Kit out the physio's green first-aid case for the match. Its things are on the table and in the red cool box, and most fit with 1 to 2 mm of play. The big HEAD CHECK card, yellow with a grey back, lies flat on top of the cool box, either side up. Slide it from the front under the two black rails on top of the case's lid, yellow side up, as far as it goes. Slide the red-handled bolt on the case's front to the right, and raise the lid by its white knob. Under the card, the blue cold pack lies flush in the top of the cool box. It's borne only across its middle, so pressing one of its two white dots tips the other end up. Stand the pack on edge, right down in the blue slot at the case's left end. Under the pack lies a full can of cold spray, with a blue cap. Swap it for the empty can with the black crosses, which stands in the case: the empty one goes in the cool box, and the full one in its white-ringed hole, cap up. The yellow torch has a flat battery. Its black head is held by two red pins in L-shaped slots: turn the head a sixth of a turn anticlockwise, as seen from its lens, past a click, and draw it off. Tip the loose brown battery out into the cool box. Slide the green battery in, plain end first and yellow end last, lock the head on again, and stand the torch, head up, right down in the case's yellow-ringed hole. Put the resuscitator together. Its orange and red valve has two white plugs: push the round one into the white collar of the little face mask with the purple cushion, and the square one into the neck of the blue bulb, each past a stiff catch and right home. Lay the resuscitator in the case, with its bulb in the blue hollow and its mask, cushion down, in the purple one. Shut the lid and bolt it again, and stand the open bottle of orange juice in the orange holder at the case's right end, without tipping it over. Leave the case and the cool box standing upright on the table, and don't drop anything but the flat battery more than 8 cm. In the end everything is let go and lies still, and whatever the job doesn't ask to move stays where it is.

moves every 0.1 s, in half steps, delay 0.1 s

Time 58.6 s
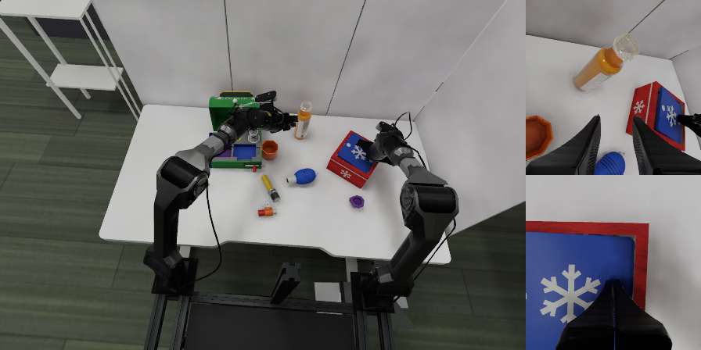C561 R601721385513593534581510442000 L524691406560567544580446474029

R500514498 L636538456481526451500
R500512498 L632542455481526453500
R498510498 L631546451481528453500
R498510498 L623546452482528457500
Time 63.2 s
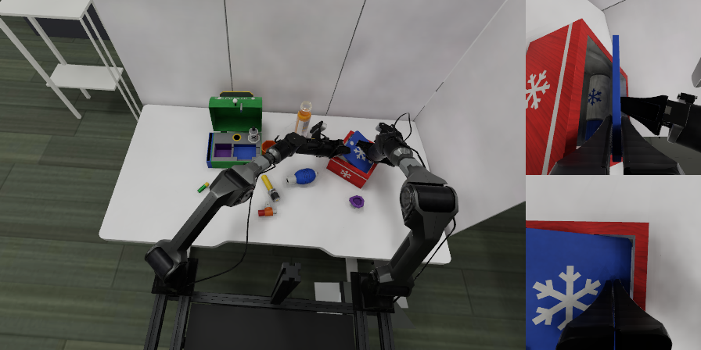C561 R601722385513593533581510442000 L579713393594533511535410473007

L500498500498500500494
R498482500
R498462500
R498430498 L486494510
R498396498 L477490519
R462418482512500498500 L473470520
R424448466525500498500 L473452520
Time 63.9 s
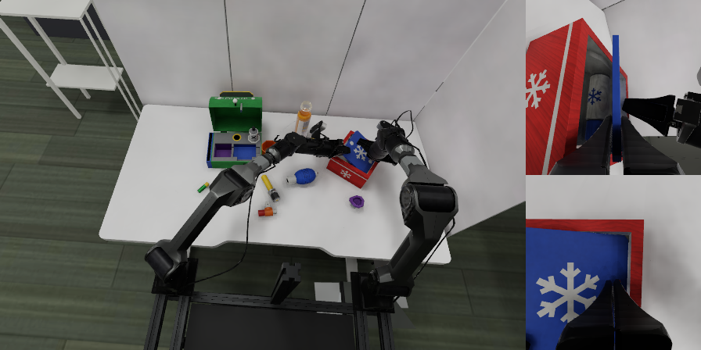C561 R601718383512595529580508440000 L579713394594534510535410473007

R396480452531502499500 L468434513502498502494
R392494451535504497500 L465420503
R401490461536506499500 L431416488507494509494
R403496461532504501500 L402412477506490515494
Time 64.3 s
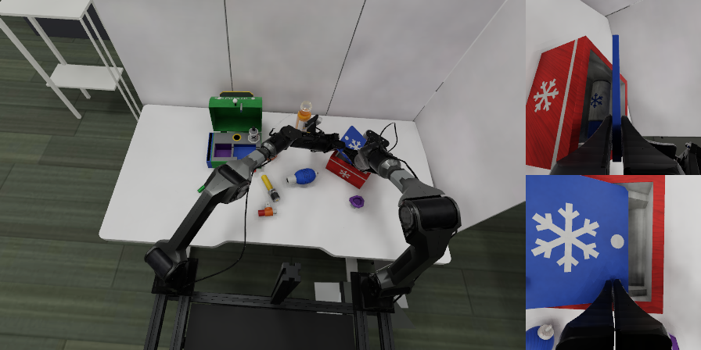C561 R586719375515590540579513440000 L573709396592538511540412473007

R418502465524502502500 L378406476505486519494
R438510468516502500500 L370402474503484519494
R467508477506500499500 L368402478503482519494
R483498489 L367404480506480517494
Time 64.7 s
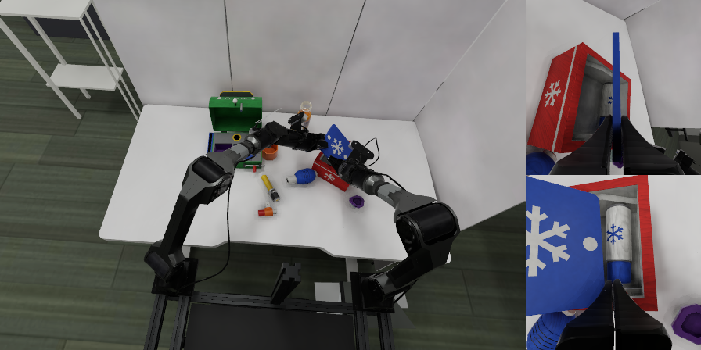C561 R574720371516585550577521440000 L553700392584551518554421472007

R490488499 L365428484511482524494
R490488499 L361458485509482532494
R490488499 L357472493509482534494
R490488499 L355474494511482536494
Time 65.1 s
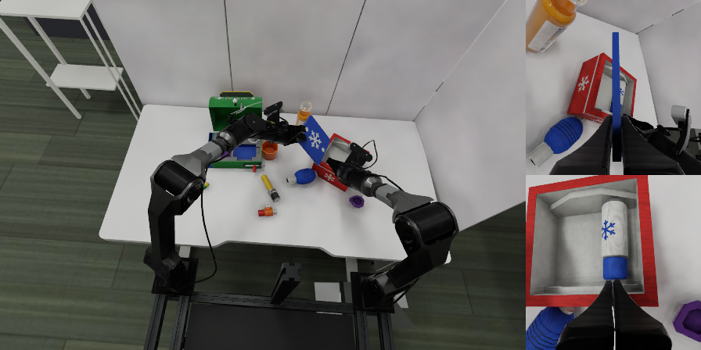C561 R574721370517585550577520440000 L531687388574561527567430475007

R490488499 L353476496511482536494
R492490499 L353478498510482538494
R496490499 L352486502510482538494
R500492500 L352492504510480540494
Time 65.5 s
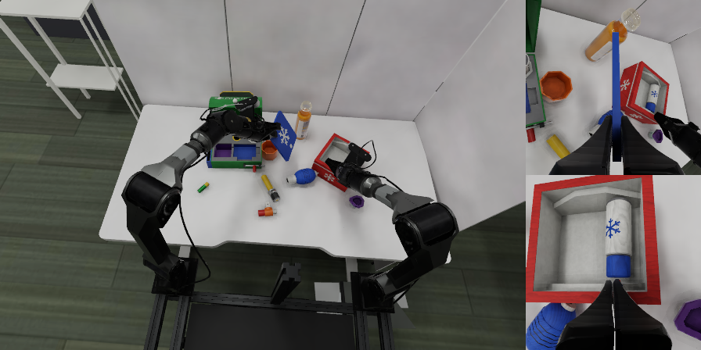C561 R572721370516584551578520441000 L507682388557573538582447479007

R502494500 L351500510512480540494
R506494503 L352504514512480540494
R506494503 L351512522512480542494
R506494503 L352516526514480543494
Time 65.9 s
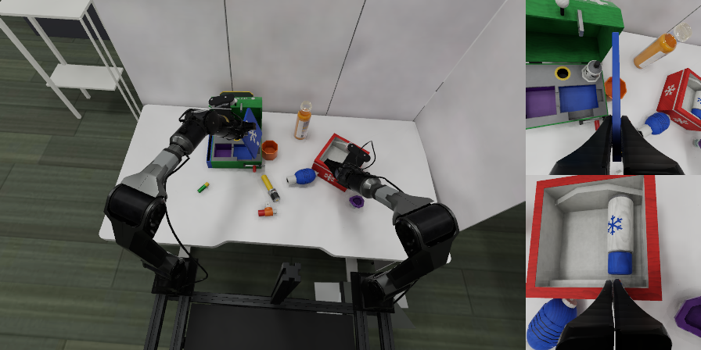C561 R572720369516585551579521442000 L483682390535581547593468485007

R506496503 L356524533514480543494
R503496505 L359530537514480543494
R503496505 L380538543514482539494
R503496505 L400548544515484535494
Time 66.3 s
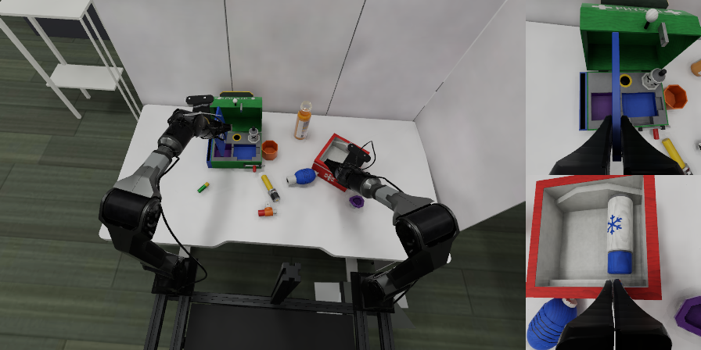C561 R572720369515585551579521442000 L460686394510584553599491495007

R502496502 L441554532511492522494
R502496502 L471556520506498511494
R502496502 L490534511
L499516508
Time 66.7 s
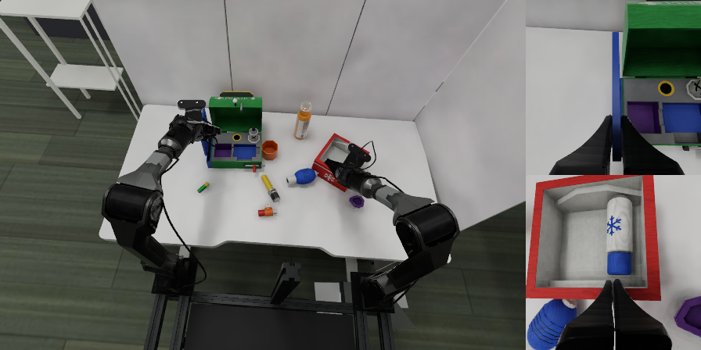C561 R572720369516585551578521442000 L450694398497583556600504500007

L499502506
L499500506
L499500506
L499502504
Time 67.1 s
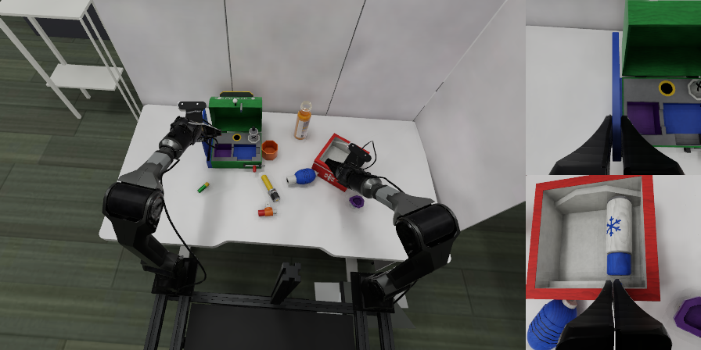C561 R572720369516584551578521441000 L450695398497582557600503500007

hold
hold
hold
hold
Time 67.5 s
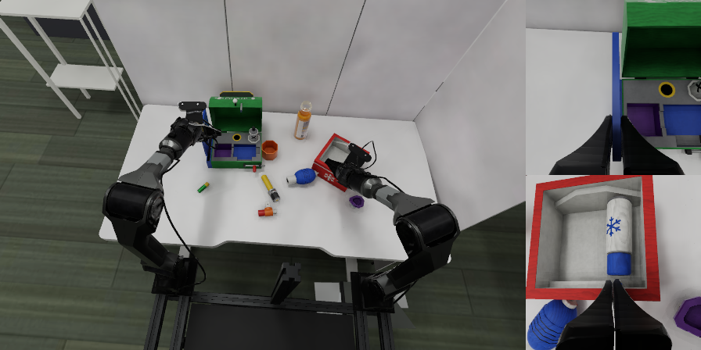C561 R572720369516584551578521441000 L450695399497581558600504500007

hold
L500504500
L502510498496500499494
L504514499
L507516497494500499494
L507514497494500499494
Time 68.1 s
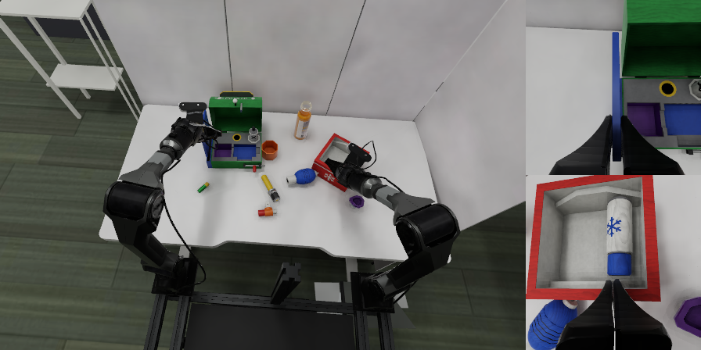C561 R572720369516584551578521442000 L450697399497582557600504500007

L507512497
L507510497
L507510497
L509510497
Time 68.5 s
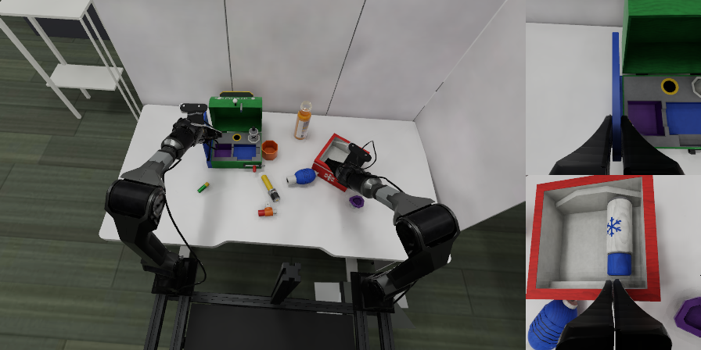C561 R572720369516584551578521442000 L450699399497583556600504500007

L509510497
L508508499
L506510499
L507508497
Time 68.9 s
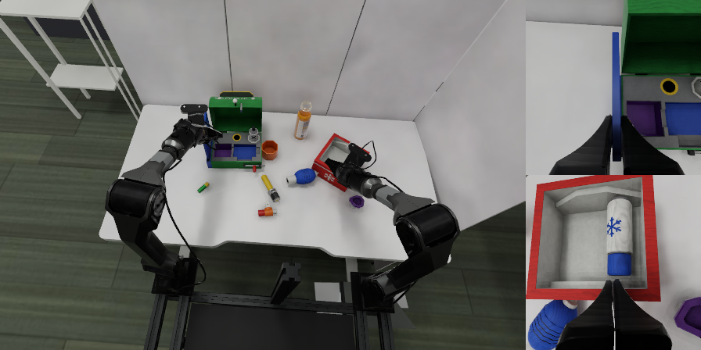C561 R572720369516584551578521442000 L450699399497583556600503500007

L505508497
L505504497
L505502497
L504502499
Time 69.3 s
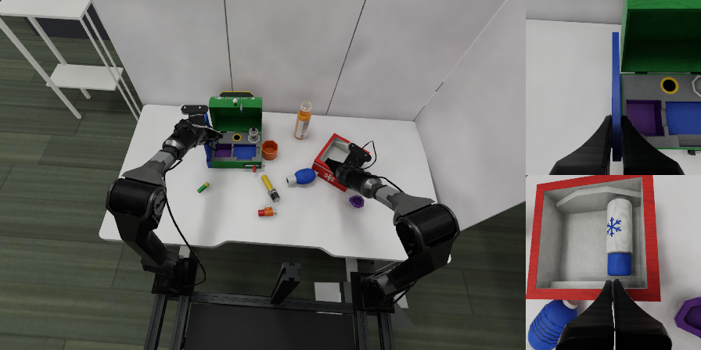C561 R572720369516584551578521442000 L451700399497583555600503500007

L504502499
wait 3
L500502500
L500502502
L499502504
L497504506
L500506502
L500508500504500499494
L500512498508500499494
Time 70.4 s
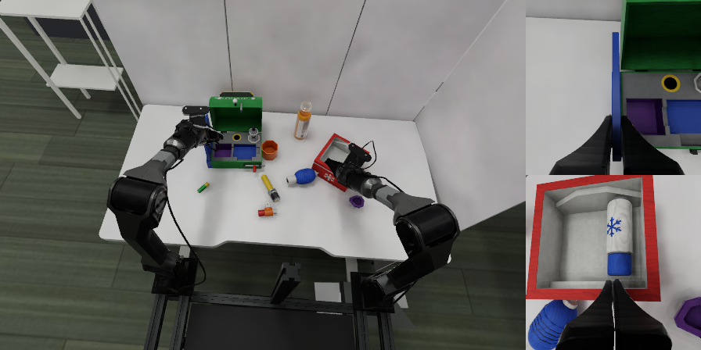C561 R572720369516584551578521442000 L451702399497584555600504499007

L501514496510500500494
L501516494510500500494
L501516494510500500494
L500518498508498499494
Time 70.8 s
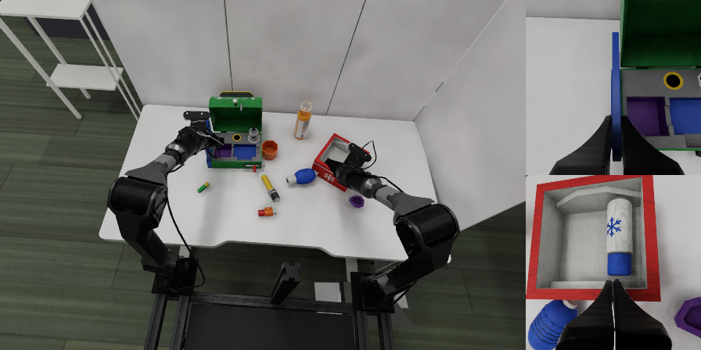C561 R572720369516584551578521442000 L451706398497582558600505499007

L498520500506498499494
L498520502
L498522502
L497518504
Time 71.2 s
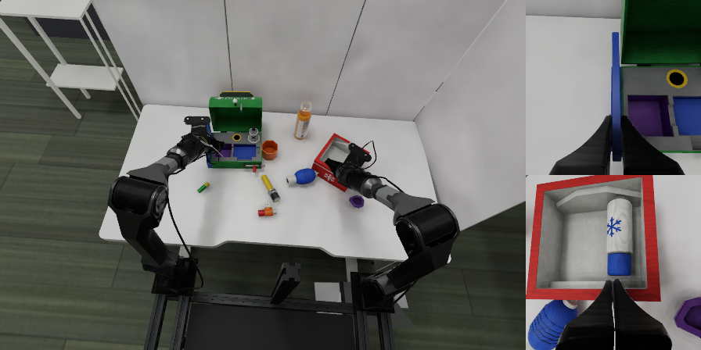C561 R572720369516584551578521442000 L451709397496580560600504500007

L495514503
L495506503
L495502503
L495502503
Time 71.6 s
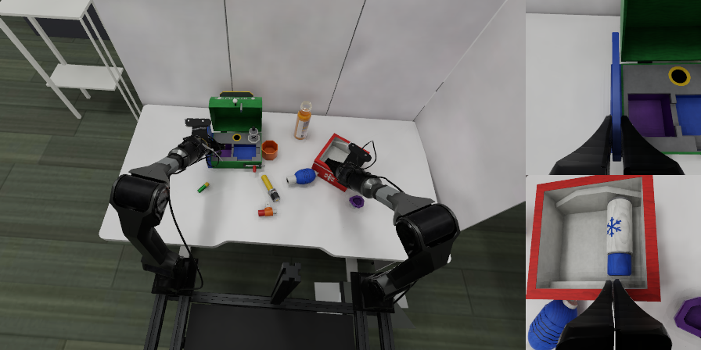C561 R572720369516584551578521442000 L451711397497580560600505499007

L495502503
L495502503
L495502503
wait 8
L500502502500500498520
L500502502500500498520
L498502502500500498514
L494502497
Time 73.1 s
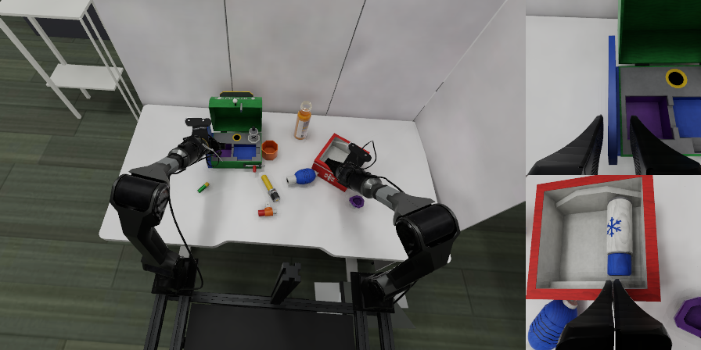C561 R572720369516584551578521442000 L452711398498579562600503499025

L494504497
L497504495
L497502495
R519496519492500501500 L498492490
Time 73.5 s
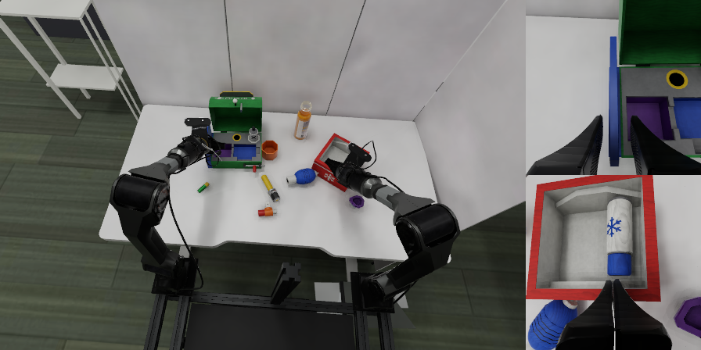C561 R572720369516584551578521442000 L451711398498579562600503499025

R539492538484500500500 L499484482
R551494550474498500500 L501468470
R556504547468498499500 L500452462
R554508545464496499500 L529438480509506495500
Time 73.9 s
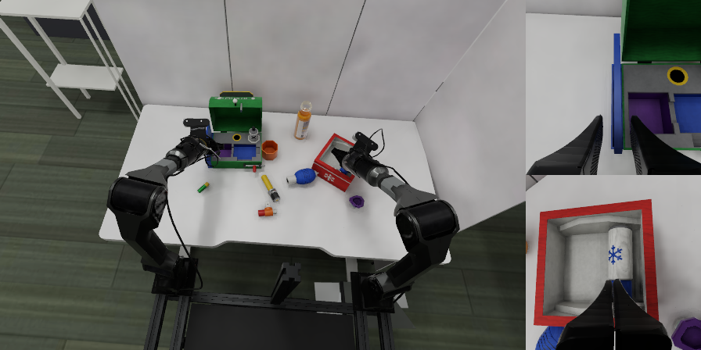C561 R578716377515587547578519440000 L450709396497579561600503500025

R552508542466496499500 L556432502516514488500
R552508542466496499500 L592444520523522479500
R552508542466496499500 L619450532533528471500
R535526525474496500500 L637450531538532463500
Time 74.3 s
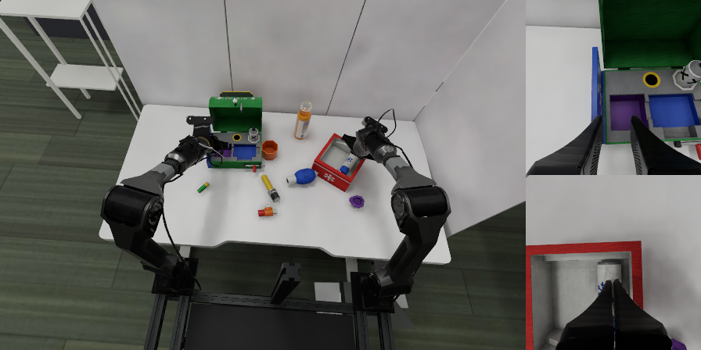C561 R588714386516593532578508438000 L459701395507575565600497493025

R515544506482496501500 L642456523537534459500
R503554496490498502500 L641462505531536458500
R501552496493498503500 L641464493529536458500
R506542499 L637460478525536457500
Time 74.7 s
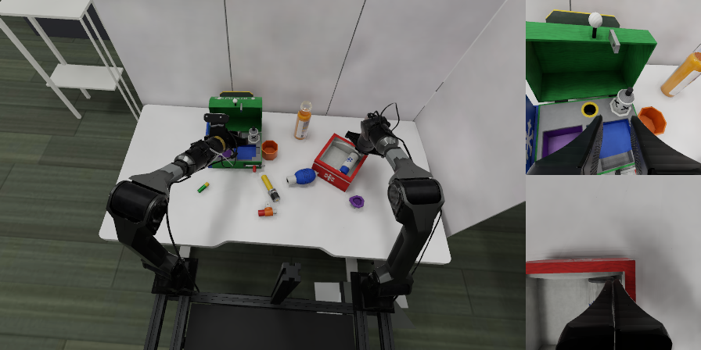C561 R592717388517595525579503438000 L481695399534557575594479473025

R510534500 L634456468525538457500
R516526502 L619454461521534457500
R522522503 L610456456516534458500
R530520504 L581470462513526470500
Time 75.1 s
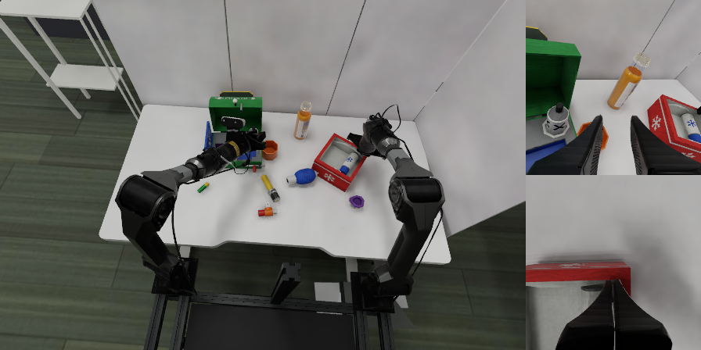C561 R595720389516596525579502438000 L501689394559537572580463453025

R535518509 L557484468508520477500
R543516512 L534494477506512489500
R555516512 L518496487503506494500
R561518511 L511496492
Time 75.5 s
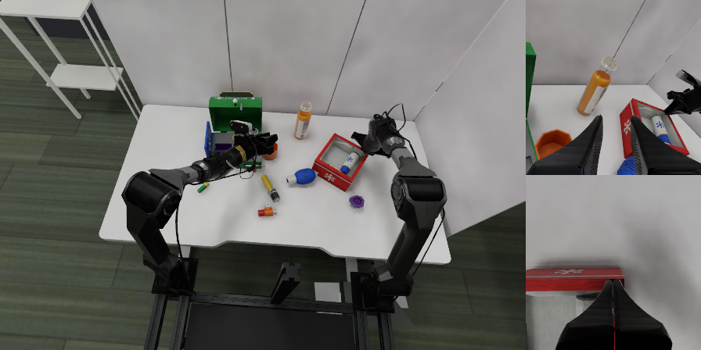C561 R599720390515596525579504439000 L509687391569527567571456445025

R555520508 L509496493
R535518507 L509496493
R525514506 L509496495
R514514504 L507496495
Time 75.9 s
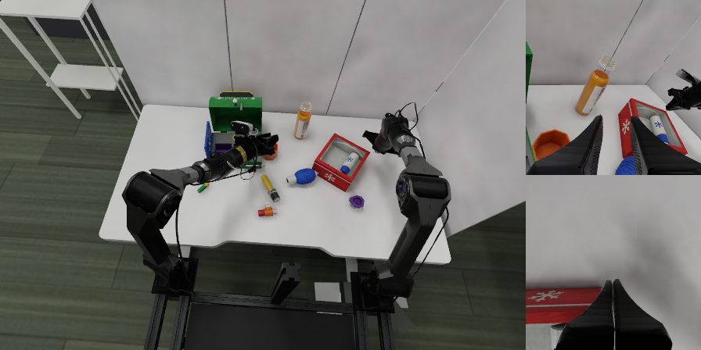C561 R609721392516595525579503438000 L510687390570527567570456444025

R504514501 L505498497
R488510496
R477502494
R471484494
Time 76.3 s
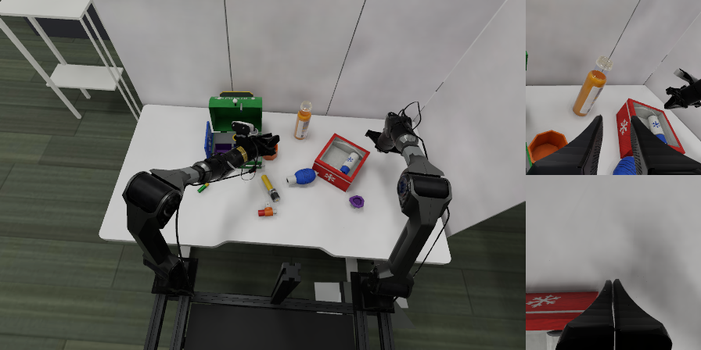C561 R611720393516595525579503438000 L511686390570526566570456443025

R469464493
R460468496
R454482497501500506500
R442500497501500508500
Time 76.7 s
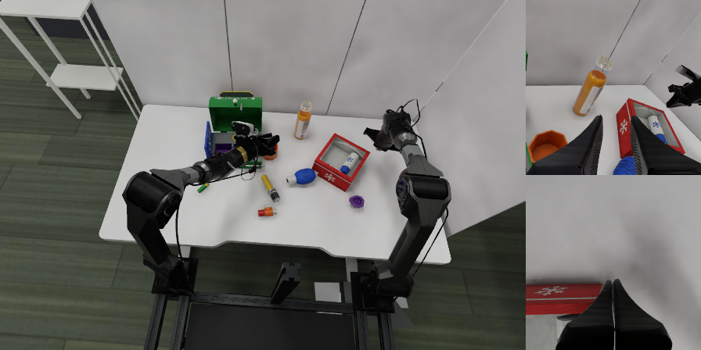C561 R608716392516596524579502439000 L511686390570526566570456443025

R434510496500500510500
R440512493500500510500
R450512495501500508500
R468506499501500506500
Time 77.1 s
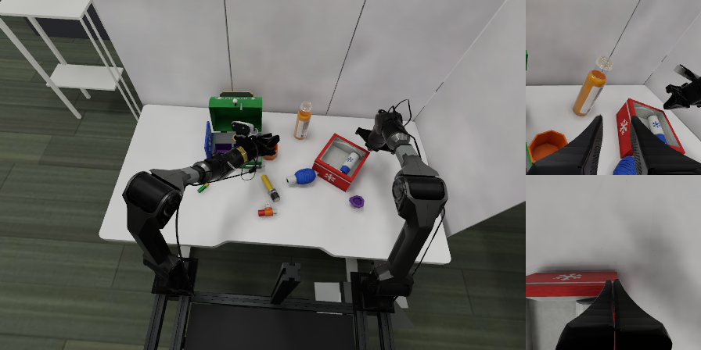C561 R600717391513596524579504439000 L511686390570526566570456443025

R478504501
R484504500
R486504500
R486504500
R486504500
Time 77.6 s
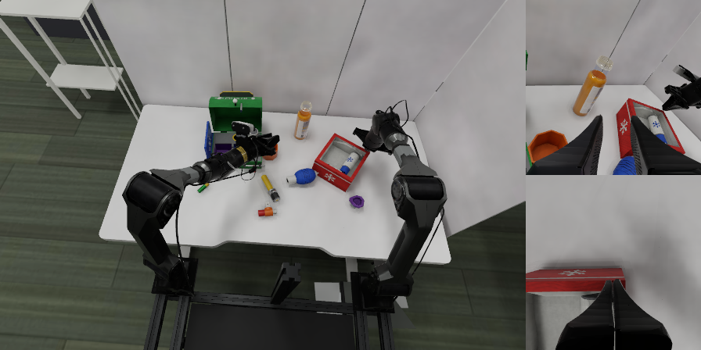C561 R598717391512596524579505439000 L511686390570526566570456443025

R490502500
R494502501
hold
hold
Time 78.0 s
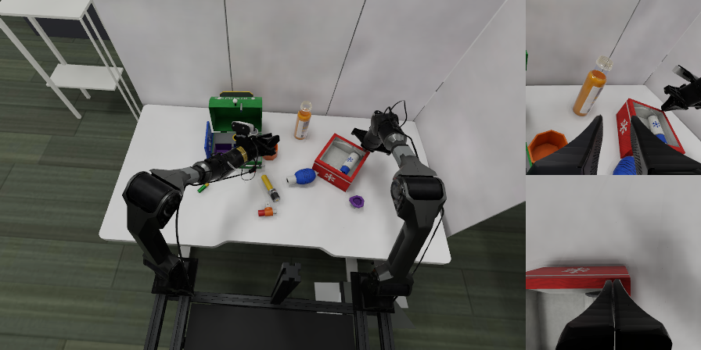C561 R596717391511596524579507439000 L511686390570526566570456443025

hold
hold
R499500492500500500524
R496502485498500498524
R494504475499500496516
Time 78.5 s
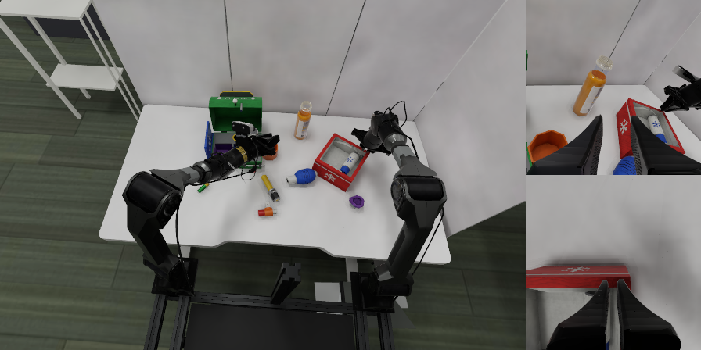C561 R596717391511596524579507439015 L511686390570526566570456443025

R491504468
R493506465499498494500
R493504463499498492500
R496508471499498492500
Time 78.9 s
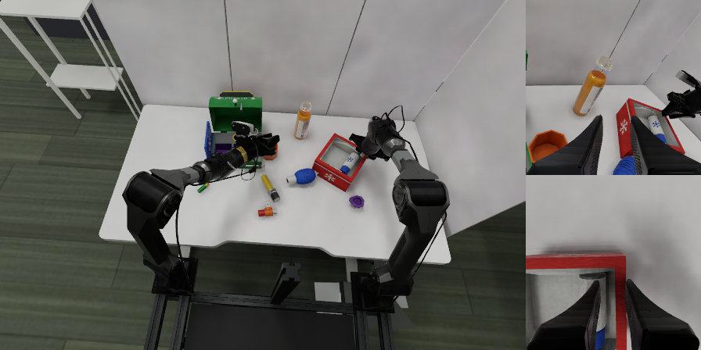C561 R594718385512597523579505439023 L511686390570526566570456443025

R499512478499498492500
R505518491499500494500
R510522500
R511520506
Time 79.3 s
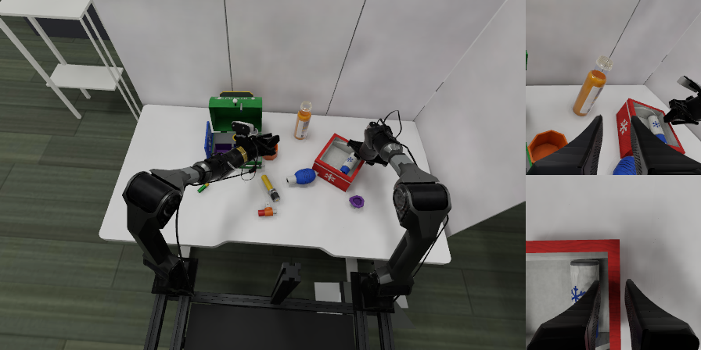C561 R593720381514596523579503439023 L511686390570526566570456443025

R511524506
R512528504
R512532504
R512526502
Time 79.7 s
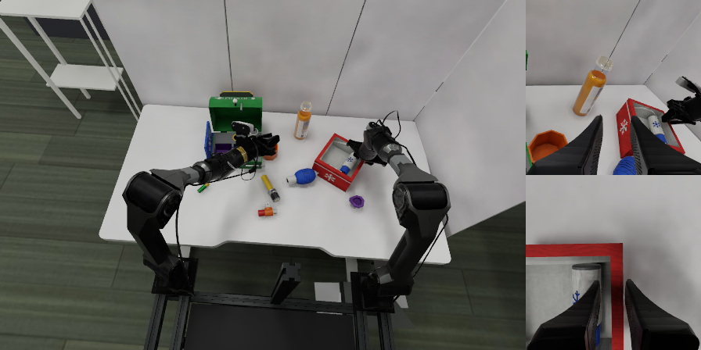C561 R593722383514596524579504439023 L511686390570526566570456443025

R512520500
R512516498
R512516498
R510512498
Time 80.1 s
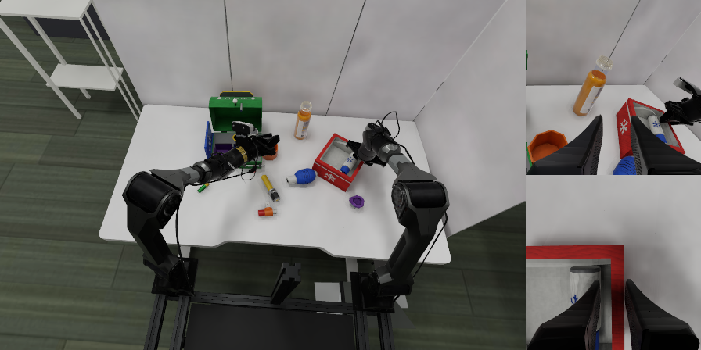C561 R594723383514596524579503439023 L511686390570526566570456443025

R506508499
R502502498
R502502500
R500500500
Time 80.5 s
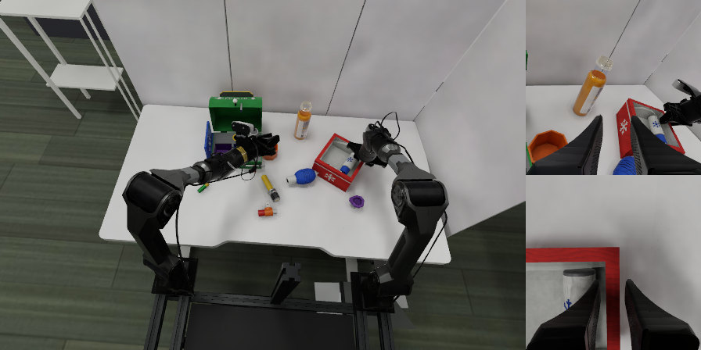C561 R595725383515596523579502439023 L511686390570526566570456443025

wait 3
R500500500500500500477
R500500500500500500477
R500500500500500500489
R500500500500500500489
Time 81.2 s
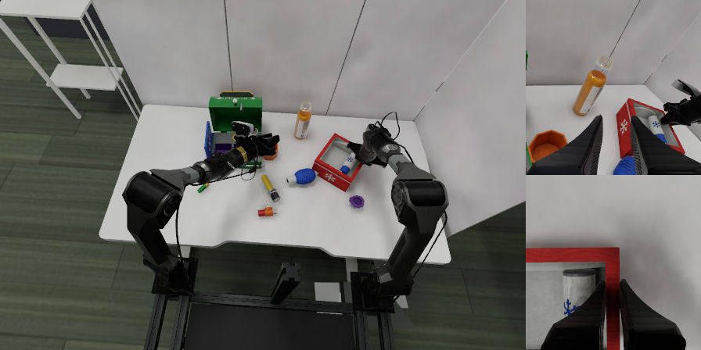C561 R595725383515596523579502439012 L511686390570526566570456443025

R500500500500500500489
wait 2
R504500501
R510500501
R518500505
R525500506
R537498508
R547498511
R553498512
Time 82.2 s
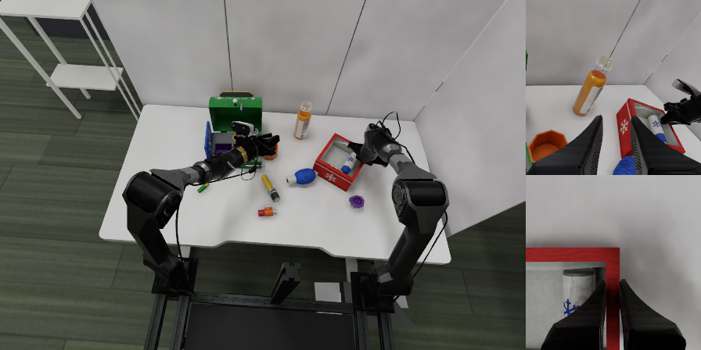C561 R596725383514596523581502441012 L511686390570526566570456443025

R557498511502506498490
R555498510502508498490
R553498510500508500490
R551498510500506500490
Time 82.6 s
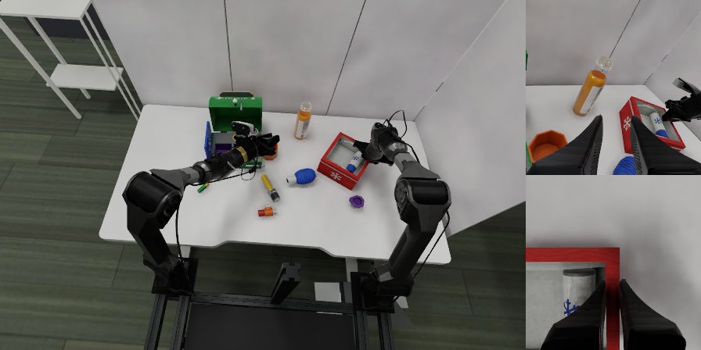C561 R601725384515596523580502441012 L511686390570526566570456443025

R549498507
R544500505
R540498504
R536498503
